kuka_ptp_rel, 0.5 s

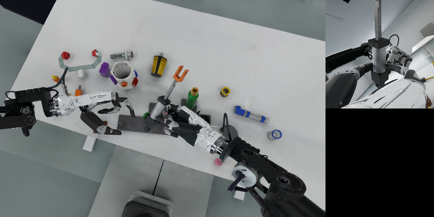R joints 68 -24 -15 78 23 23 12, 360 51 231, -20 89 40, 65 43 -63, 21, tips -1 105 196, -2 160 204, -11 117 143, -31 122 144, -48 129 144. L joints -53 58 3 -96 42 -2 -36, 313 118 219, -29 -95 -7, 95 -30 5, 46, tips 26 95 198, 28 168 208, 31 119 145, 49 121 142, 66 128 140. Camera 241 -21 760, 25 12 -96, 36 -93 -2

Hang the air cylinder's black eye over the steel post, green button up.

R: PTP_REL {A1 -6.02, A2 2.36, A3 -1.96, A4 -4.39, A5 -12.76, A6 7.41, A7 8.75}
R: GRIP(0.0)
L: PTP_REL {A1 15.54, A2 -4.09, A3 -2.83, A4 -2.08, A5 -26.83, A6 -10.02, A7 7.41}
L: GRIP(44.2)
